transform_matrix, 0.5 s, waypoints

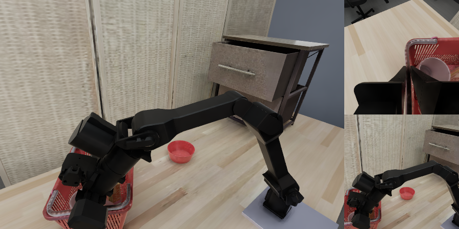R 251 504 156, 29 56 -77, 87 -49 -2, 6. Camera -85 542 536, 67 -59 -45, -64 -77 6
matrix: 0.392 0.872 0.294 0.251 0.667 -0.489 0.562 0.504 0.633 -0.025 -0.774 0.156; gripper: 0.006

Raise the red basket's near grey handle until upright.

matrix: 0.643 0.766 0.007 0.261 0.522 -0.446 0.727 0.500 0.560 -0.464 -0.687 0.183; gripper: 0.000
